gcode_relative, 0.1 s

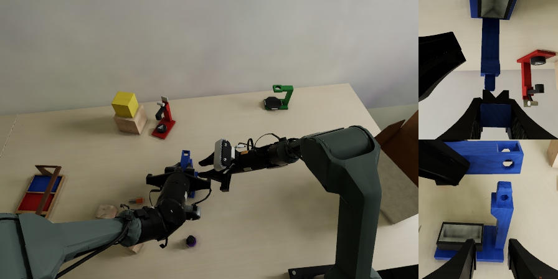R 350 -46 65, 15 86 -48, 99 -16 2, 33. L 325 8 131, 81 -14 -57, 17 98 0, 22. Camera 4 -34 723, 57 -5 -82, -9 -100 0

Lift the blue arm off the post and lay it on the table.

T1 G91 G1 X0.0 Y0.0 Z0.0 A0.0 B0.0 C0.0 S33.7
T2 G91 G1 X1.2 Y2.7 Z-0.1 A-0.1 B0.3 C0.6 S7.8
